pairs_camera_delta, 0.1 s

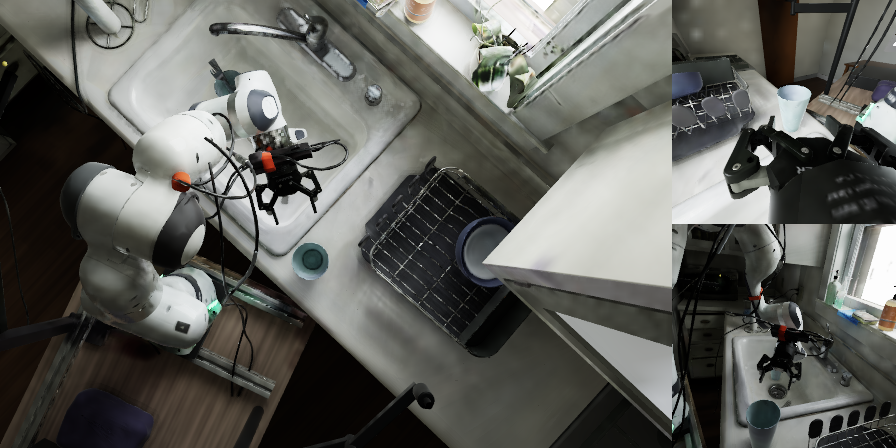R -92 -12 1314, 28 92 27, -96 29 -2, 88. Camera 1629, 0 -4 -100

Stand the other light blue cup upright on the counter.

done
